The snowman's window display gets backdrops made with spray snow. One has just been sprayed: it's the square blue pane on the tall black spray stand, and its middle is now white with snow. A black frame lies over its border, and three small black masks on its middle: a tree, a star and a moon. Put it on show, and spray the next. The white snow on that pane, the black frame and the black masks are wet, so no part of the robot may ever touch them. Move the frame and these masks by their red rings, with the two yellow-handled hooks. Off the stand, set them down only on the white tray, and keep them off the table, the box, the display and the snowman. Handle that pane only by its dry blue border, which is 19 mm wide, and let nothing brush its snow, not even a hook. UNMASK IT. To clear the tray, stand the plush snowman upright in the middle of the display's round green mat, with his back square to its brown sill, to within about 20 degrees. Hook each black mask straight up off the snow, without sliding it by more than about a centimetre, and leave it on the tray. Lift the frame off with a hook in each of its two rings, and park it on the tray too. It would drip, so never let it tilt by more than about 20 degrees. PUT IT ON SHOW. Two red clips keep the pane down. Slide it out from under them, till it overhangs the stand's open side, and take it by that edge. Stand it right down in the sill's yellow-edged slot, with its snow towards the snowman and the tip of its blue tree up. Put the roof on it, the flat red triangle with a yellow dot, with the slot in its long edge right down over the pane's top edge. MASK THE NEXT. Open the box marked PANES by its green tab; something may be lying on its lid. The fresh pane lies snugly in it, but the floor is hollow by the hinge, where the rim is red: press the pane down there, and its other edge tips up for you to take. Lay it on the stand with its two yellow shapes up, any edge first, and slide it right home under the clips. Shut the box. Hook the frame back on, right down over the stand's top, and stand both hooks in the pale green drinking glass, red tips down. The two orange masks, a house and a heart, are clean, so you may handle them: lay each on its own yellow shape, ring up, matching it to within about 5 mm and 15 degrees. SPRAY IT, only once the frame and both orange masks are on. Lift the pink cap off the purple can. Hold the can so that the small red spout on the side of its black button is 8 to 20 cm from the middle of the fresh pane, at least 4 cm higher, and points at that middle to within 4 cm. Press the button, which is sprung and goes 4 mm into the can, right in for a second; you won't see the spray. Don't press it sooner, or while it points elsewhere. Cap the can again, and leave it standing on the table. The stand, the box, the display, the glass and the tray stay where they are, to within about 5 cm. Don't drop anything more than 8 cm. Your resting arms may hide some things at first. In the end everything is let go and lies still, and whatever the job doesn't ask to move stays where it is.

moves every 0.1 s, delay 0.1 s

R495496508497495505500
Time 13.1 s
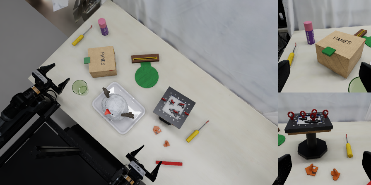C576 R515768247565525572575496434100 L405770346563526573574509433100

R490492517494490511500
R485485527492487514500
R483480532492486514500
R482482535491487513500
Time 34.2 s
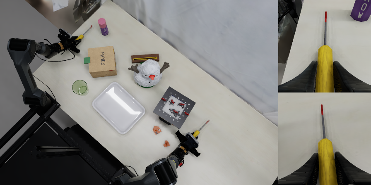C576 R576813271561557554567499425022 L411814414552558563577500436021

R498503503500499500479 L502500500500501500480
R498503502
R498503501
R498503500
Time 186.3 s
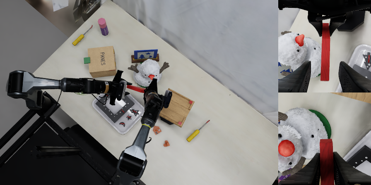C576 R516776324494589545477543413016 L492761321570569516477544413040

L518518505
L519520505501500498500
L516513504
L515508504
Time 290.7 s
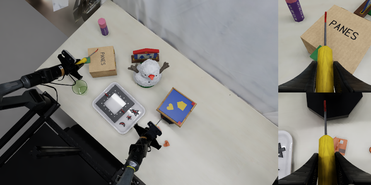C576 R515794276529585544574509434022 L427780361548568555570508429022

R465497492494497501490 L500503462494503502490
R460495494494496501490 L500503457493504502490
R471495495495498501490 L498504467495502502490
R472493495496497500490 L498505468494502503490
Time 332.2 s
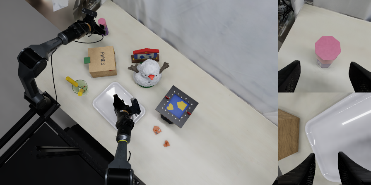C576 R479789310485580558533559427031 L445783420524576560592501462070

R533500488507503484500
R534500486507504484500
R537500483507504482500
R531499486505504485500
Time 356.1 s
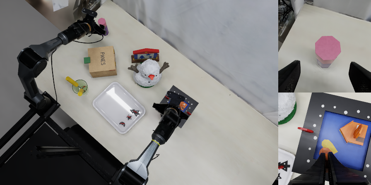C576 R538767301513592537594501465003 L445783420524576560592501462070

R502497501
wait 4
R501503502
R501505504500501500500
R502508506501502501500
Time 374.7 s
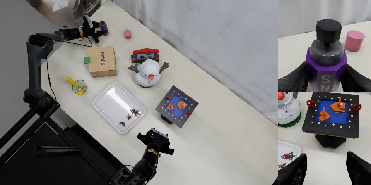C576 R524756270531571563590500456055 L452804427585534541544500410042

hold
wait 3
R498496515502496504500 L500489500
R496492530505492508500 L500478499
R495490536506491510500 L500472499
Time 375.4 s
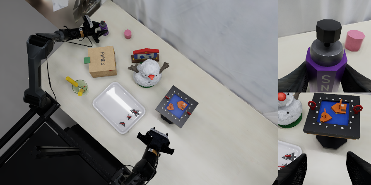C576 R523754273528569566591503459055 L452804427583536541544500410042

R493491540506489512500 L507461495502499497490
R491492542506487513500 L514453490505497496490
R491491540506487511500 L518453488505497496490
R490491538506488511500 L521455484506496496490
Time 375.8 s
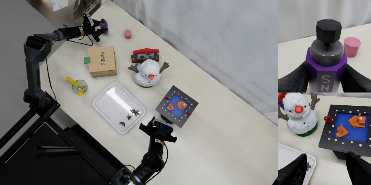C576 R523752284514567573593516467055 L454796425582537544546502411042

R490492537506488511500 L521457482507496497490
R490492538506487511500 L522458479508495498490
R491494529504490509500 L517465484507496498490
R490493529504490509500 L516468481506497500490
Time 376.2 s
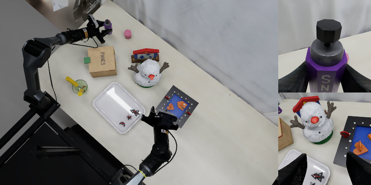C576 R522749295499563578594528479055 L461787419579536549550507414042

R489492532505489510500 L517470476506498501490
R489491536506487511500 L519469471506498503490
R489493529505489509500 L517472477505499501490
R490496517502492506500 L516473475505500502490
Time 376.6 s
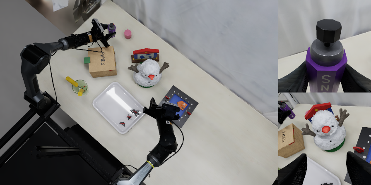C576 R522746306486556581592539489055 L469781409576539552551515415042

R492498508501495503500 L516474472505501504490
R493499504500496502500 L517474467505502506490
R493500503500496501500 L514477474505502504490
R493500503500497501500 L513477473505503504490
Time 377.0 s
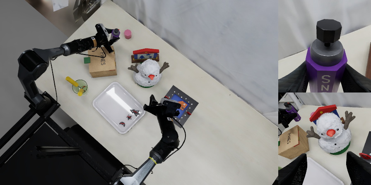C576 R522746307484556582591540491055 L473777400573544553548522415042

R494500503500497501500 L513477470505504505490
R495500502500497501500 L515475465505505507490
R497500501 L513476472504505504490
L512474473504505504490
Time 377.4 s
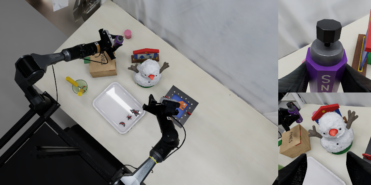C576 R520746308481555581591541494055 L478775388570552550540530413042

L514469471505506504490
L515465467506507505490
L514468473505507502490
L512468473503508503490
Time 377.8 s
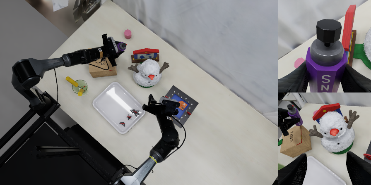C576 R520746308481555581591541494055 L481770377567557548531537412042

L512468471502509504490
L513466464501510505490
L513468470502508502490
L513470471501508500490
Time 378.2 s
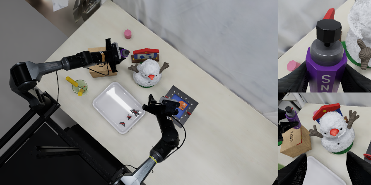C576 R520746308481555581591541494055 L484766366566564540518538409042

L513472470499509501490
L515472465498511501490
L513474473499509499490
L515479473497509498490
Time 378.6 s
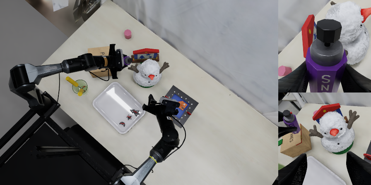C576 R520746308481555581591541494055 L487763356565569532507536407042

L518483471495510498490
L523486465493512499490
L518489476496508498490
L519494477495508497490
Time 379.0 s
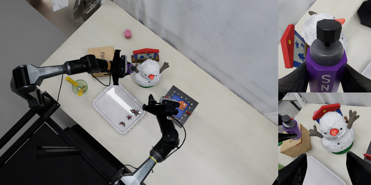C576 R520746308481555581591541494055 L492761345565573518495529404042

L522498476493508497490
L526500470491510497490
L521496479494507496490
L521498480494507496490
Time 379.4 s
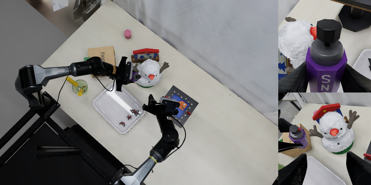C576 R520746308481555581591541494055 L497765335565576505484519403042

L524502479493507496490
L526505475492508496490
L522503479493507496490
L519502483494505496490
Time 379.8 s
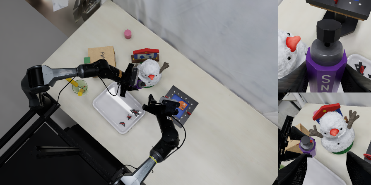C576 R520746308481555581591541494055 L504771325564576490474509404042

L518499488495504495490
L517498490496503495490
L515498492497502495490
L513496494497501495490
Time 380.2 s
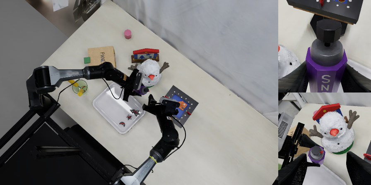C576 R520746308481555581591541494055 L507774321563576483469504405042

L512494496498501495490
L512492498498500495490
L512492499499500495490
L511492499499500495490
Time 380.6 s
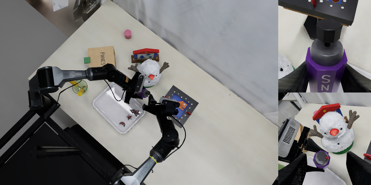C576 R520746308481555581591541494055 L509777318563575478467501406042

L511493499499500496490
L510491501499500496490
L508490503499499496490
L507488504500499496490
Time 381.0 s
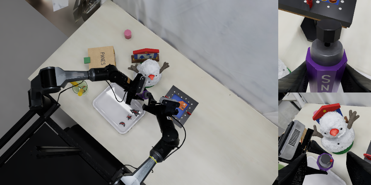C576 R520746308481555581591541494055 L510778316562574476465499406042

L506488505500498496490
L506488505500498496490
L506488505500498496490
L505489505501498496490
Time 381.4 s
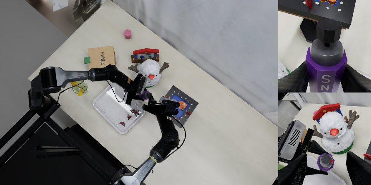C576 R520746308481555581591541494055 L511777316563574475465499406042

L504492505501498497490
L502494504
L501494502
L501496501
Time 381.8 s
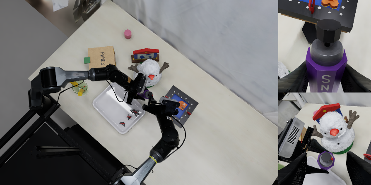C576 R520746308481555581591541494055 L512776316564573476466500406042

L500498501
hold
hold
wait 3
R498504505500500501460
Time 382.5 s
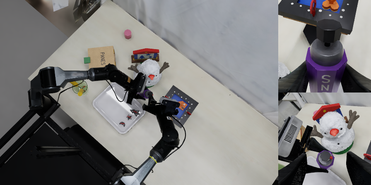C576 R520746308481555581591541494055 L512775317565572477466501406042

R496508509500500501460
R496511513500500501460
R496512514501501501479
R498513514
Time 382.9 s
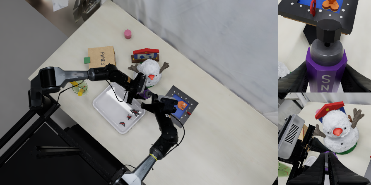C576 R518748311478555581591542496002 L512775317565572477466501406042

R498514514501502501500
R497516510
R497517507
R497517504
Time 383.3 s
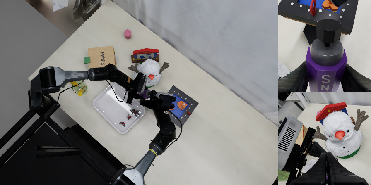C576 R516751315477553581590543497000 L512775317565572477466501406042

R497517503
R499513501
R499512500
R499512500
